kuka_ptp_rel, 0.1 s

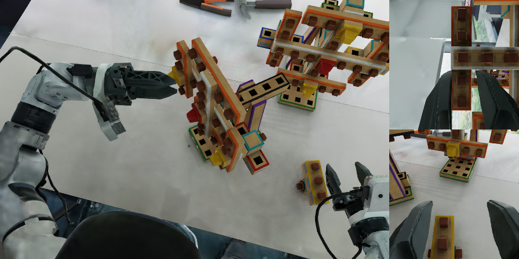R joints 21 -64 -22 -16 65 13 17, 297 -283 142, 91 29 -31, 30 -95 -1, 55. L joints -66 59 -36 32 -10 -73 -31, 313 63 286, 16 -99 2, 1 -2 -100, 22. Camera 90 -33 687, 37 9 -92, 24 -97 0

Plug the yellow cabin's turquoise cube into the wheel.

R: GRIP(55.8)
L: PTP_REL {A1 -0.28, A2 -0.78, A3 -0.19, A4 -0.51, A5 0.38, A6 1.06, A7 -0.02}
L: GRIP(21.4)
